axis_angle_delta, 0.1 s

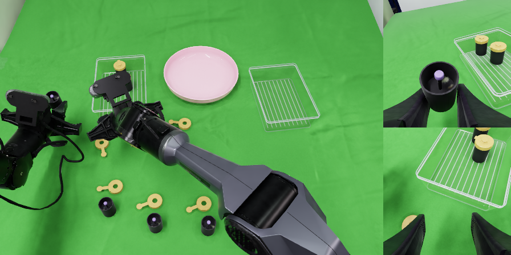R 453 165 81, 59 39 -71, 55 -83 1, 48. L 471 315 100, 95 -2 -30, -7 -99 -15, 26. Camera 9 -25 688, 57 4 -82, 6 -100 0

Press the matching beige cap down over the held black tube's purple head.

right position: -3.3 3.9 -1.7; rotation: 0.10 0.00 0.99 4.7; gripper: 4.8
left position: -3.5 1.5 -0.4; rotation: -0.08 0.12 -0.99 11.1; gripper: 1.3
